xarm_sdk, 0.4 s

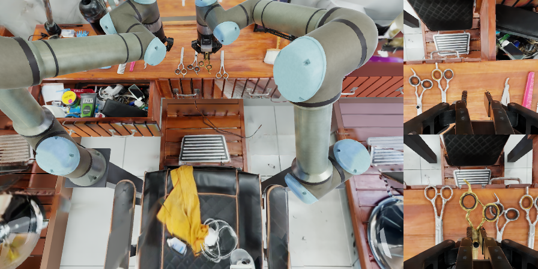R 501 -14 57, 0 -1 -100, 0 100 -1, 14. L 476 187 108, 5 0 -100, 4 100 1, 30. Camera -174 -4 950, 32 1 -95, 1 -100 -1
right.set_servo_cartesian([501.5, -13.6, 57.1, -179.7, 0.0, 179.8])
right.set_gripper_position(135)
left.set_servo_cartesian([476.2, 186.5, 107.5, 179.7, 3.0, 177.6])
left.set_gripper_position(290)

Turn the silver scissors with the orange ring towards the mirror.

right.set_servo_cartesian([513.4, 115.6, 54.9, -179.7, 0.0, 180.4])
right.set_gripper_position(1)
left.set_servo_cartesian([436.1, 286.6, 160.1, 179.6, 16.5, 180.0])
left.set_gripper_position(789)
